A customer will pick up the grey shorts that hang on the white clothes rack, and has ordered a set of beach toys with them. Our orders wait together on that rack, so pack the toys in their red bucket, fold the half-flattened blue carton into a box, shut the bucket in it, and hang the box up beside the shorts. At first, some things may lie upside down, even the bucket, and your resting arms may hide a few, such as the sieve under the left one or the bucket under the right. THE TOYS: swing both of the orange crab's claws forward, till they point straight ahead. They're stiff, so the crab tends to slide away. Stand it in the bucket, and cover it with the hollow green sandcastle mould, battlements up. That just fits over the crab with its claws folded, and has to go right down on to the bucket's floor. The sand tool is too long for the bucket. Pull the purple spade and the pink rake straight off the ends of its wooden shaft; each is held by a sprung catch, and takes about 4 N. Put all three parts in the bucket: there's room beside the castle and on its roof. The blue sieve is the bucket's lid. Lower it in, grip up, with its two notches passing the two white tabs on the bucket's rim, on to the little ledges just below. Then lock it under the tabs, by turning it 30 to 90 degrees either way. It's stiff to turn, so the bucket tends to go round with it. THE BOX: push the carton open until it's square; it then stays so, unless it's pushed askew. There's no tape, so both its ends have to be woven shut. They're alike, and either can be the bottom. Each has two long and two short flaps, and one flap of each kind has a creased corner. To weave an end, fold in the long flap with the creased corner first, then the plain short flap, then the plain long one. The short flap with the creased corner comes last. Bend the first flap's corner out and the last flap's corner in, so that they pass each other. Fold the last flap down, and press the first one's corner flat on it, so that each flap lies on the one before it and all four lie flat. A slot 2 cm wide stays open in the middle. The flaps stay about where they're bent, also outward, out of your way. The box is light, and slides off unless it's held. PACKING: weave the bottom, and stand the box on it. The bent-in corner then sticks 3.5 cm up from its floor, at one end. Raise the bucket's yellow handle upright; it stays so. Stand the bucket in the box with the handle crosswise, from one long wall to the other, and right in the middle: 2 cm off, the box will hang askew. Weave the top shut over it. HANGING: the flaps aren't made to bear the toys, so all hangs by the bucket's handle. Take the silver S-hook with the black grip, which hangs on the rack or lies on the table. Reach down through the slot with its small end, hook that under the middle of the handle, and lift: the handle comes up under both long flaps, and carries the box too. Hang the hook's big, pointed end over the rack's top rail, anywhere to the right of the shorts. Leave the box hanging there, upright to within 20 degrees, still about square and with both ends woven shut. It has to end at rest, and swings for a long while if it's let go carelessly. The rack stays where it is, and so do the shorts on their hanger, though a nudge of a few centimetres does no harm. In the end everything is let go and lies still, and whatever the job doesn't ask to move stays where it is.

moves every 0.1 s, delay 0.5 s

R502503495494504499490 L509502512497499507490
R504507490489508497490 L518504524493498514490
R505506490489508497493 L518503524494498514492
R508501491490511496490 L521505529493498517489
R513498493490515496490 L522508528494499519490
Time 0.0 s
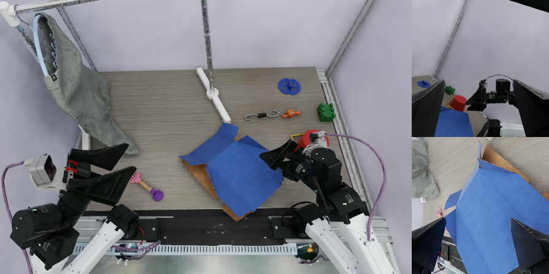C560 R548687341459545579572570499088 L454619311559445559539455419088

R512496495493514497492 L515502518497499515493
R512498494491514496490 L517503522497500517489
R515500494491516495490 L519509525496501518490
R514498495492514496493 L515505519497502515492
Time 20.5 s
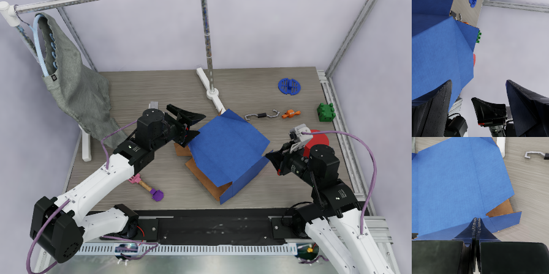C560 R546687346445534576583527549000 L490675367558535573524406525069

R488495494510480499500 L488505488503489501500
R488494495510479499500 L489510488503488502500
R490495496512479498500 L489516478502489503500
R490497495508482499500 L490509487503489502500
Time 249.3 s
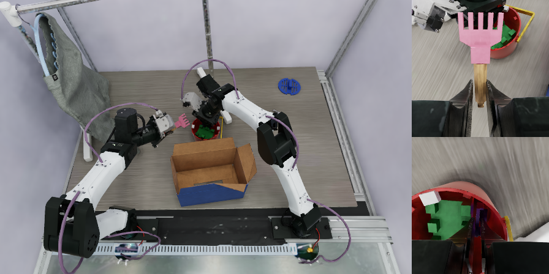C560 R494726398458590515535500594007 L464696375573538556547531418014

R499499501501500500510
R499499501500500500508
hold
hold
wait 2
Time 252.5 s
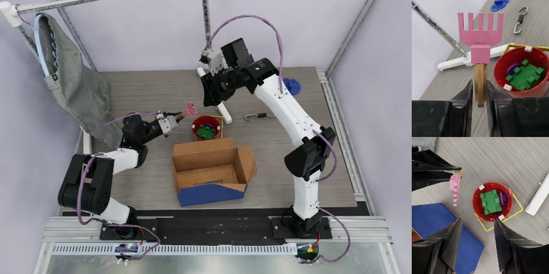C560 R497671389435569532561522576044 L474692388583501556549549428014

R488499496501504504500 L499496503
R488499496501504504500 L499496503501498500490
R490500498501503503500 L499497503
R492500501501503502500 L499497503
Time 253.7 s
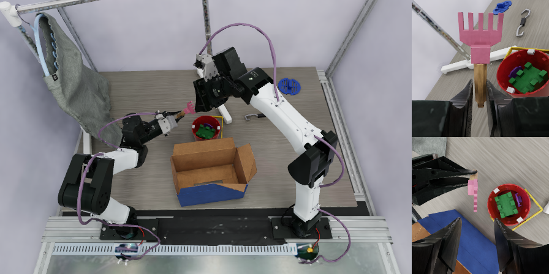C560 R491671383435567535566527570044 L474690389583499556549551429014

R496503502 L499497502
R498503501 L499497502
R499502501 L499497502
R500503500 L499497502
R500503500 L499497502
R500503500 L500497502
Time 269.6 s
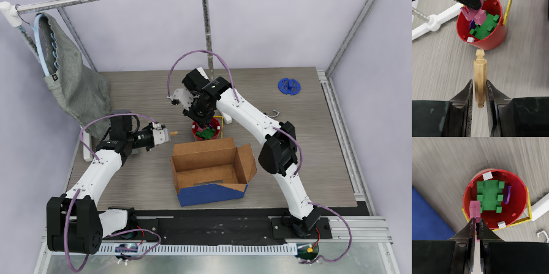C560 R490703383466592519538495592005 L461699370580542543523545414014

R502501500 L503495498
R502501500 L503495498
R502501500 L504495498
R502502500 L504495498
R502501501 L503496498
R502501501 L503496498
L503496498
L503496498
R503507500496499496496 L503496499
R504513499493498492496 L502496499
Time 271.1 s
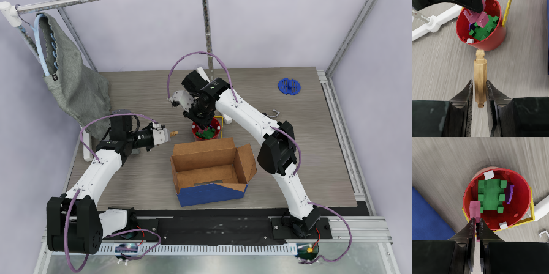C560 R490705383468593518538496592005 L462699370580541543522545414014

R499510501 L502497499
R499503497500502500496 L502497499
R499496493498503498496 L501497499
R498493491497503498496 L501497500
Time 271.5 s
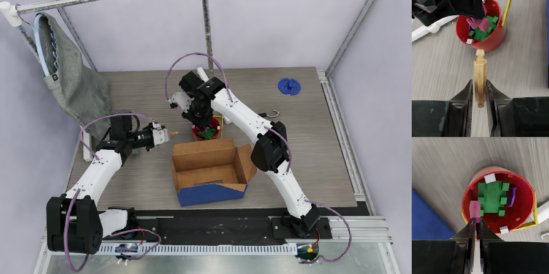C560 R490708384472595514537498593005 L462698370581541542522545414014

R496496489496502497496 L500498500
R495506494497500498496
R496515499499499499496
R498518501
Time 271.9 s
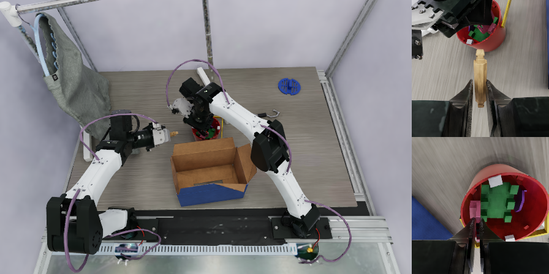C560 R491715382475596511538499592005 L462698370581541542522545414014

R498518501
R497514501
R495509502
R495503501501499503496
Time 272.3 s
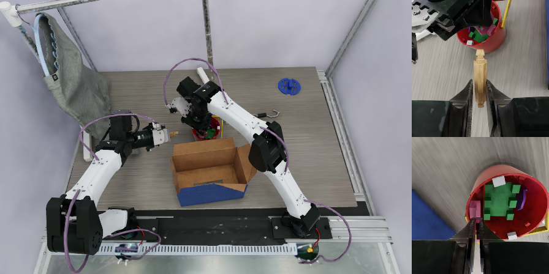C560 R490714381476596511538499592005 L462698370581541542522545414014

R496500501501499503496
R496500501501499503496
R497502501
R498501500
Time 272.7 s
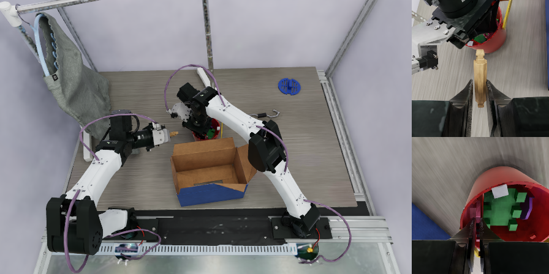C560 R490721381479597509538500592005 L462698370581540542522545414014

R499501499500500502496
R500500498
R499495499
R500494498
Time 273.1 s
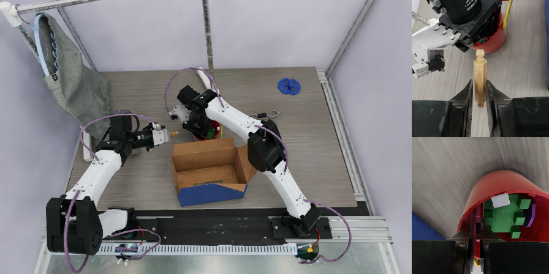C560 R490724382479597509538500592005 L462698370581540542522545414014

R500493498
R500493498
R500493498
R500493498
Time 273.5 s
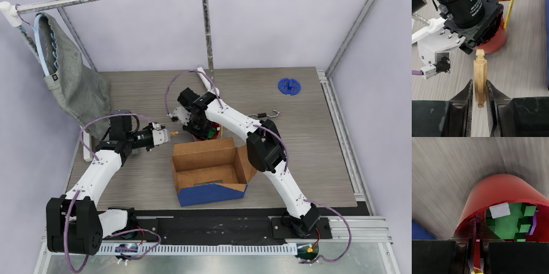C560 R490727382479597510538499592005 L462698370581540542522545414014

R500493498
R499493498
R499493498
R499493498
R499493498
R499493498
R499493498
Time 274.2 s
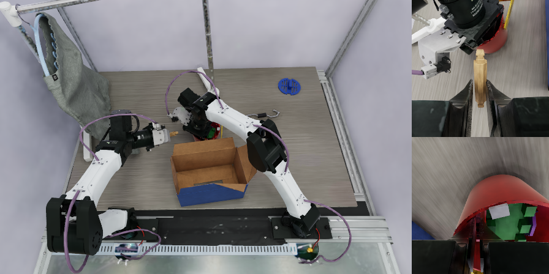C560 R490727382478597510538499592005 L462698370581540542522545414014

R499493498
R499493498
R499494498
R500496498
R500498499
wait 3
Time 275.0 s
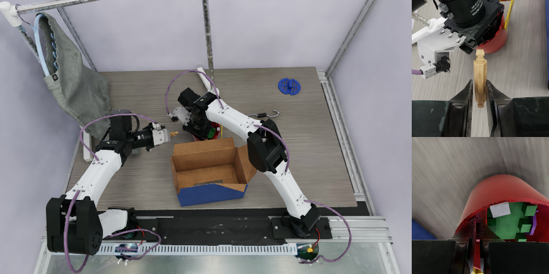C560 R490727382477597510538500593005 L462698370581540542522546414014

R500501500499500499514
R500501500499500499509
R500501500499500499508
hold
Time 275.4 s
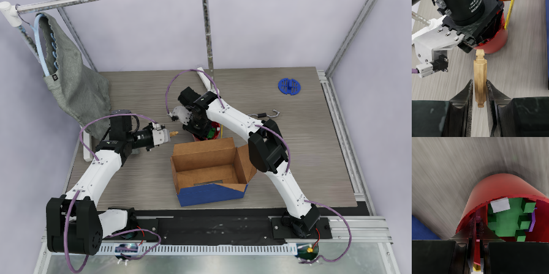C560 R490725381477597510538500593005 L462698370581540542522546414014

R499501502
R499501502
R499501502
R498501502
R499501502
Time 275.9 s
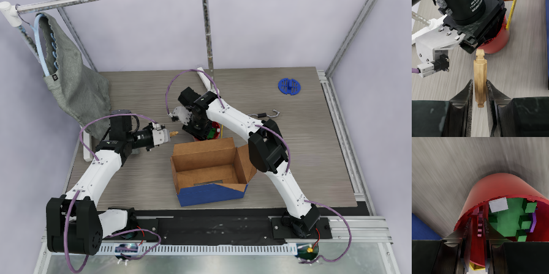C560 R490725381477597509538500593014 L462698370581540542522546414014

R499487501
R500474500
R499460501503500503500
R499455502506500505500
R501466500505500504500
R512473510506505502500
R523482521506510500500
R533490530505514498500
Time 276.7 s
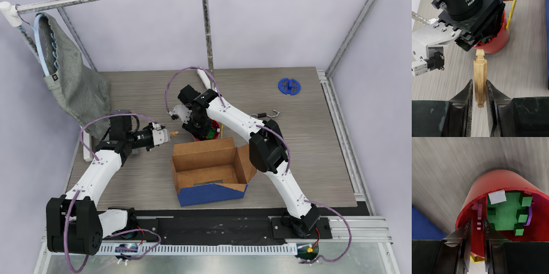C560 R490721381477597509538500593014 L462698370581540542522546414014

R533497529504514497500
R537499532505516496500 L502501504499501504490
R537498531505517495500 L504501507498503507490
R538494533507518496500 L506503511497503511490
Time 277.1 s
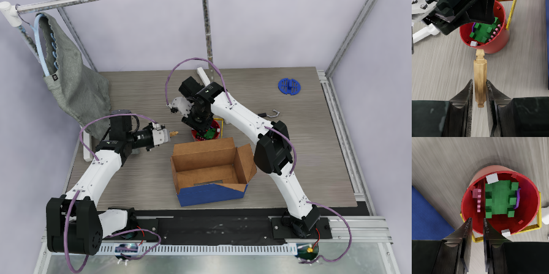C560 R490710381472595514538498592014 L462698370581540542522546414014

R532493531507516497500 L504510508495502511490
R535492533507517497507 L502517505493502512490
R536493534508517498507 L501519504492502513490
R538494536508519498506 L503516505492503514490
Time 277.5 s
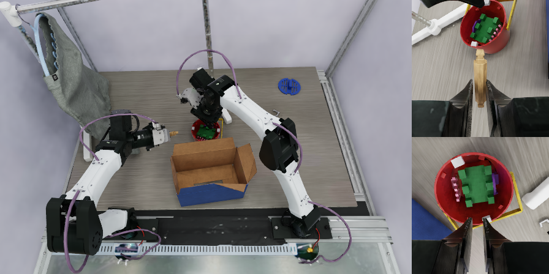C560 R499708388475595519548496587014 L463697370581540542521547414014

R532494532508516498500 L502515503493502512490
R533495534509517499505 L501517501493502512490
R533496536509517499505 L500518501492502512490
R536496539510518500500 L503518503492503513490
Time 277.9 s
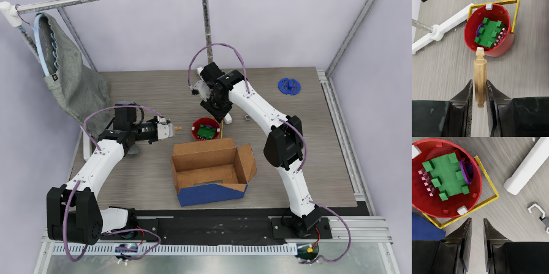C560 R509707394480595524560492580017 L465695374581545538514548413014

R531497534509516500500 L502516502492502512490
R533498536509516500500 L501517501492502512490
R533500537509517501500 L501517500492503513490
R536501540510518501500 L503517502492504514490
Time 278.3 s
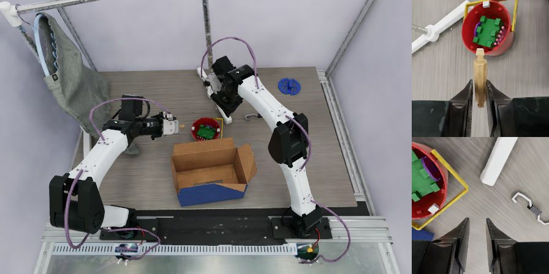C560 R518706401484594530570489571023 L468695376578553533506546412014

R531502536509516500500 L501517500493503512490
R532505538509516500508 L501518498492503512490
R531508538509516501508 L501518498492503513490
R535511543510518502506 L504517501492504514490
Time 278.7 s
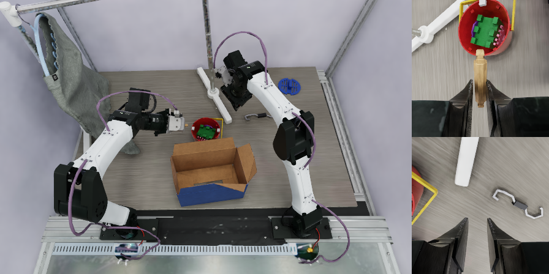C560 R528705410488592536580487559025 L470696379575560527498543410014

R531512539509516501500 L502517500492503512490
R535517541509517501505 L501519498492503513490
R534522541508517502505 L500518498492503513490
R536526543508518503500 L504518500492504514490
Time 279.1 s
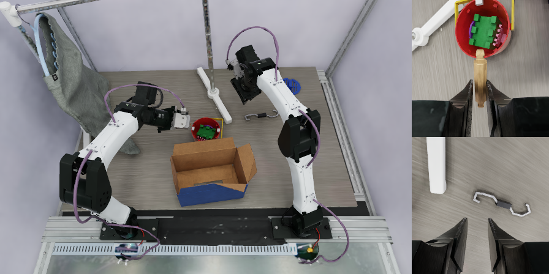C560 R536704416490590542586487548029 L473697380572565523492541409014

R533527538506516502500 L502517499492503513490
R535530538506516502500 L502519498491503514490
R535530538507516502500 L502519497491503514490
R538530541508517503500 L504518499491503515490
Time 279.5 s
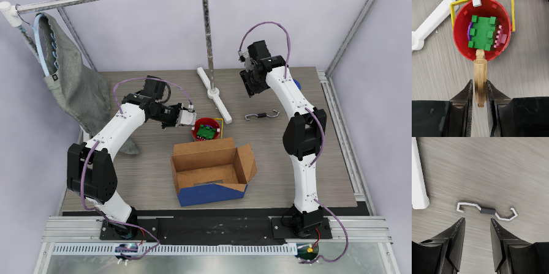C560 R545703425493586551592487536035 L476698383568571517485537408014

R533528535507515502500 L502518496492503513490
R537529535507515502500 L502519496491502514490
R539528534508516502500 L502519496491502515490
R543528536509517502500 L505519498490502516490
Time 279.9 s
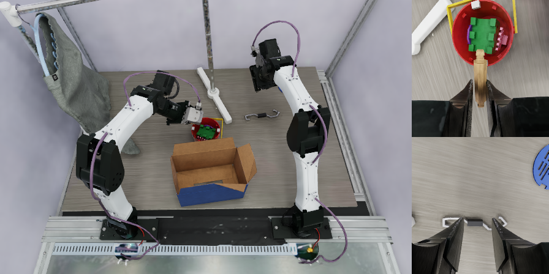C560 R554705433496583556597490523037 L479699385564576512479532408014

R538529531507515501500 L503520496491501514490
R542530531508516501500 L502521493490500515490
R543530530509516501500 L502520492490499516490
R544529530509517501500 L505518495490499516490
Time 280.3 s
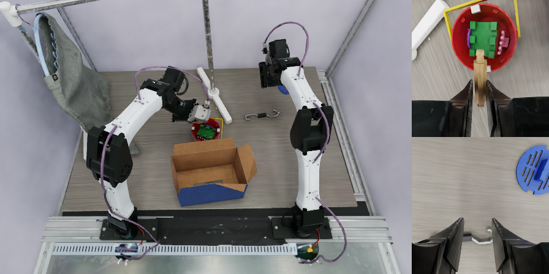C560 R562708440499579561599493511037 L483700387558581507473527408014

R542528528509516500500 L504519493490499515490
R539526525508514500500 L501521490491500514490
R533524522507512499500 L498520489492500513490
R528522520507510499500 L499517491493500512490
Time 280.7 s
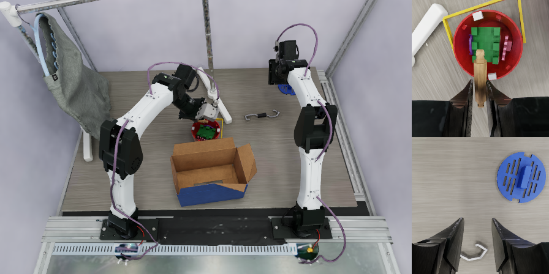C560 R572711446503575566600496499037 L488702389552585502468522408014

R526523518506510499500 L500515492494500511490
R525524515504509499500 L498515492494500511490
R523524514504509499500 L496516491494500510490
R523524513503508498500 L495515491494500510490
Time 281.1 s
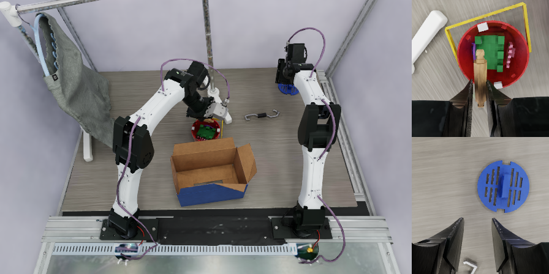C560 R582713451509570570599499488037 L493704390546589498465517408014

R522524512503508498500 L495515492494500510490
R522524512503508498500 L496515492495500510490
R520524510502507498500 L495515492495500509490
R518524509501507498500 L492515491495500509490
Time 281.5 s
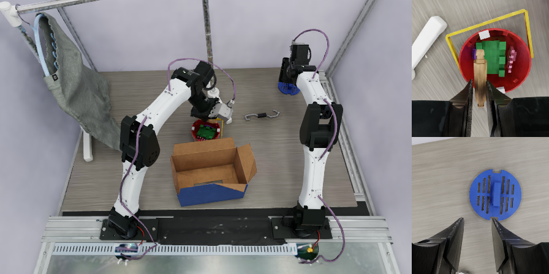C560 R586714453511567573599501484037 L496705391543590497463514408014

R516524508501506498500 L491513492495499508490
R514524508500506498500 L490512493495499508490
R513523508500506498500 L490512493495499508490
R513523507500506498500 L490512493496499508490
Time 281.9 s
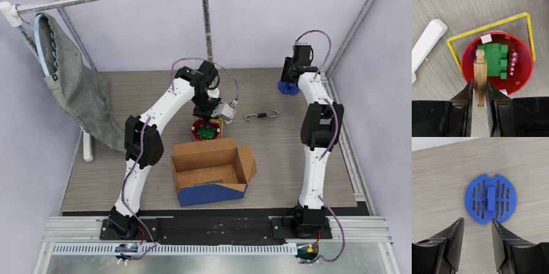C560 R589714455513565575598502481037 L498706391541591495461513409014

R513521507500506498500 L490513492496499508490
R513520508501505498500 L490513492496499508490
R513520508501505498500 L490513492495499507490
R513520508501505498500 L490513492495499507490
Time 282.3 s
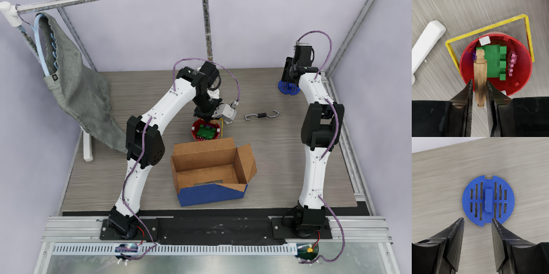C560 R590715455514565575598502481037 L498706391541591495461512409014

R513520507501505498500 L491513492495499507490
R513520507500505498500 L491513492495499507490
R512519505500505499500 L491513492495499507490
R510516505500505499500 L491513492495499507490
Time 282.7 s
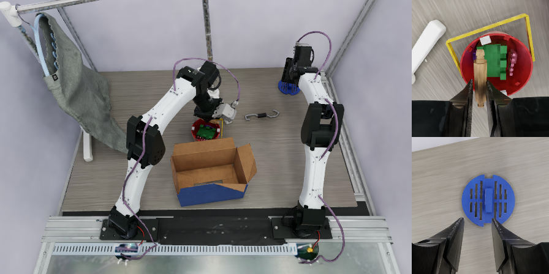C560 R590715455514565575598502481037 L498706391540591495461512409014

R509512505501504499500 L491513492495499507490
R508511505501504499500 L491512493496499507490
R508511505501504499500 L493509494497499505490
R508512504500504499500 L496504496499500503490
R508512504500504498500 L498502497
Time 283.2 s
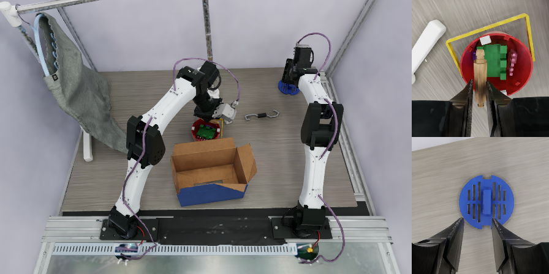C560 R591717456515565575598501480037 L498706391540591495461512409014

R508512504500504498500 L498502497
R508512504500504498500 L498502497
R508512504500503499500 L498502497
R508512504500503499500 L498502497
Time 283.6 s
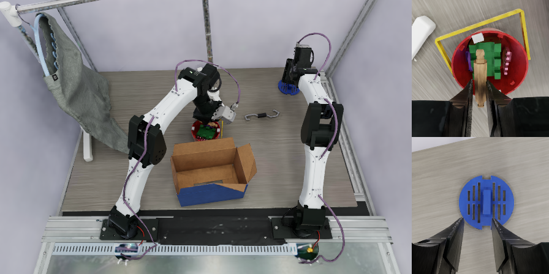C560 R591717456515565575598502479037 L497709389536593492461507408014

R507511504 L498502497
R506507504501503499500 L498502497
R506505504501503499500 L499501497
R506505505501503499500
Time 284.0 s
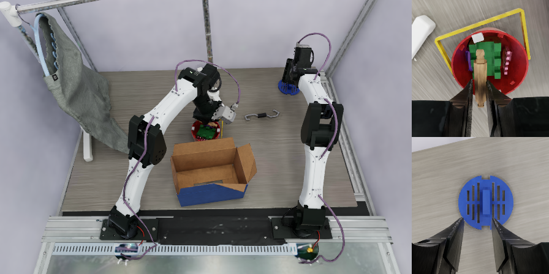C560 R591717456516565575598501479037 L496709390536593492461507408014

R506505504 L500498499
R505505504 L500498499
R505504505 L499498499
R505504504 L499498500
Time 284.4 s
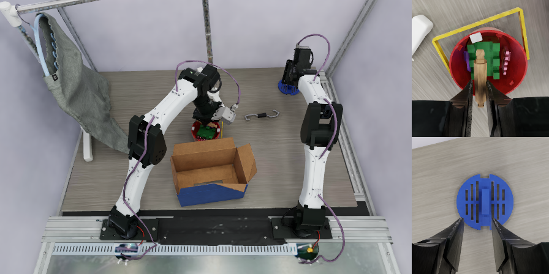C560 R591719456516565574598501478037 L496710389535593491461506408014

R506513507502499499500 L499509499497493503490
R507522509502496498500 L498519498494487506490
R507523509502496498500 L499519498494488506490
R507526508501495499500 L501520499496493503490
R505525508501495499500 L503515502499498499490
R504519511502495499500 L503512503
R503515513503495499500 L504510505502500497490
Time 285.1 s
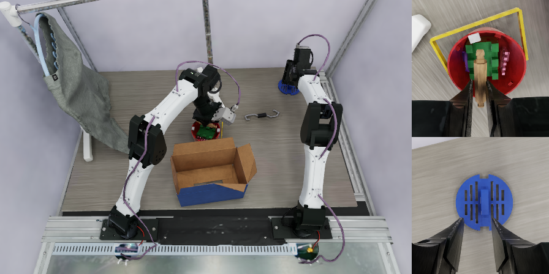C560 R592719456517565574598501478037 L496710389534594491462505407014

R503517511501497500500 L505507506503500496490
R503516510500498500500 L505504507504500496490
R504511510500500500500 L505502506503500496490
R504506511 L505500506504500496490
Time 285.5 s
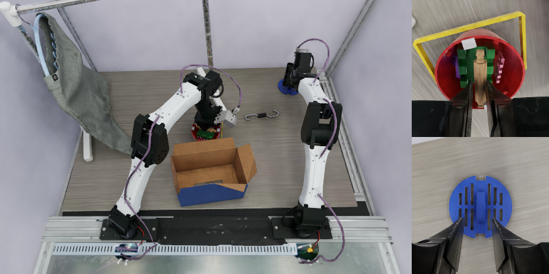C560 R594725458515564575598500480037 L495717387530595488469497405014

R504504510 L505501506504500496490
R504506509500500500500 L505503507504500496490
R504506507 L505503507503500497490
R503504506 L504502505502500497490
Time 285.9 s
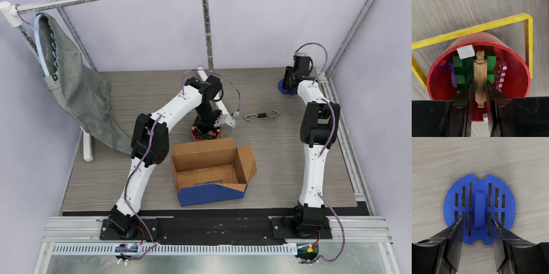C560 R594731459514565574598500481037 L495722387529595487469496405014

R503501505501500500500 L503501504501500498490
R503500504 L503501504
R503500504 L503501504
R503501504 L503501504
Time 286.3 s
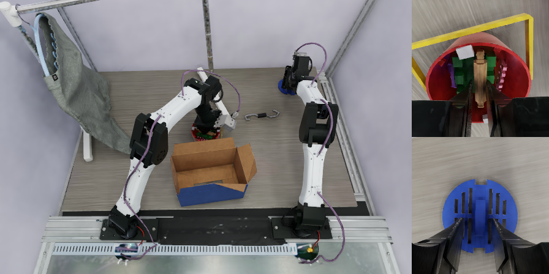C560 R595732461514565575598500481037 L495722387530595488469498405014

R503501504 L503501504
R503500504 L503501504
R503501504 L503501504
R503501504 L503502504
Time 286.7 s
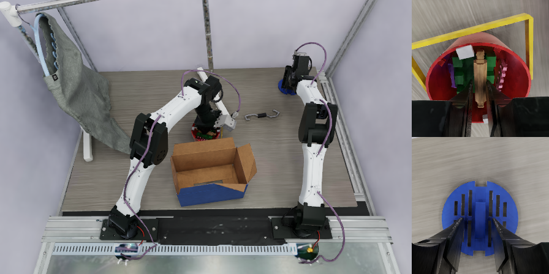C560 R595732461514565575598500481037 L495722387530595488469498405014

R503501504 L503501504
R503501504 L503501504
R503500504 L503501504
R503501504 L503501504
R503501504 L503501504
R503501504 L503501504
R503501504 L503501504
R503501504 L503501504
R503501504 L503501504
R502500504 L503501504
R501500504 L503501504
R500500502 L503501504
L503501504
L503501504
L503501504
L503501504
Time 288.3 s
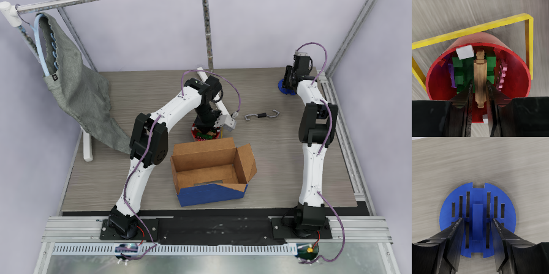C560 R596733462515564575598500481037 L495722387530595488469498405014

L503501504
L503501504
R499500501500500500463 L503501504501500498514
R499500501500500500463 L502500504500501499507
R499500500500500500475 L503500505501500498511
R499505497498500500488 L503500504
R499503497498500500488 L502487502501500497500
R499501498499500500488 L501474500502500496500
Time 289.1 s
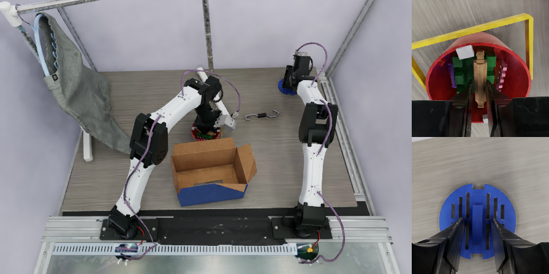C560 R596732462515564575598500481031 L495722387530595488469498405014

R499501498 L501463499503500495500
R499501497 L501453500505500494500
R499494496 L488450495505501491500
R499488495498500500490 L475450489505502488500
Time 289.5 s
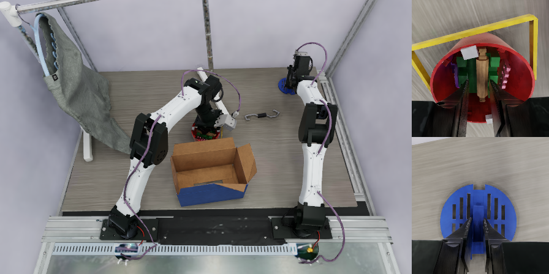C560 R596732463515563576598500481013 L496722388530595489469499405024

R499488495 L476457487503502489500
R499484495 L471462488503500489510
R499480497 L472469489503500489510
R499478497 L472478482500500491508
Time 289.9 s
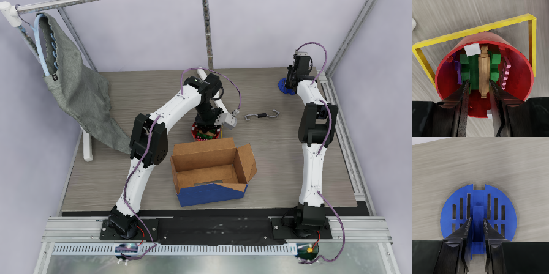C560 R596732463514563576598500481013 L496719388531594491469501405024

R500480499 L470474482502499491507
R500485499 L471469485504499490506
R499487500 L472470484505499490500
R499487500 L482475489504500492500
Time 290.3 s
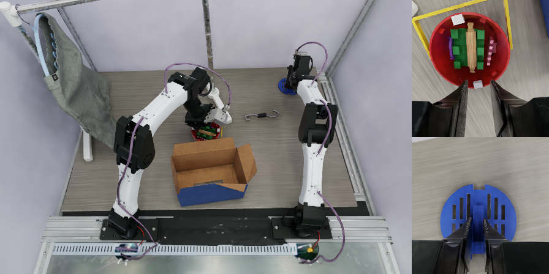C560 R596732462514565575598500481013 L488709384537593492469504405030

R499489500 L485480490504499493500
R499492499 L488484491503499494500
R499493498 L486488488501498495500
R499492498 L486484492503497495500
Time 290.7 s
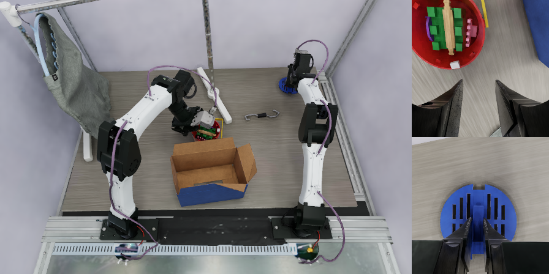C560 R596730462514565575598500481013 L477705378541591492472504404039

R499493498 L489484493503498495500
R499492498 L491485493503499496500
R499493498 L492487494502499496500
R499493498 L492488493502499496500
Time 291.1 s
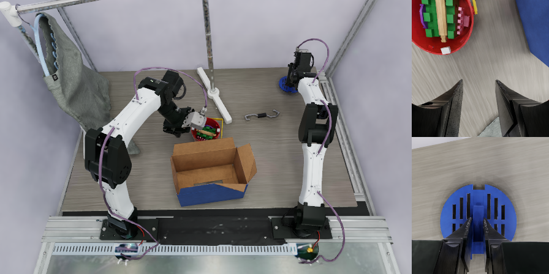C560 R596729463514565575598500481013 L471702374543590495475507403039

R499493498 L491489493502499496500
R499493498 L492489493502499496500
R500492498 L495488495502499496500
R499493498 L498490496501500496500
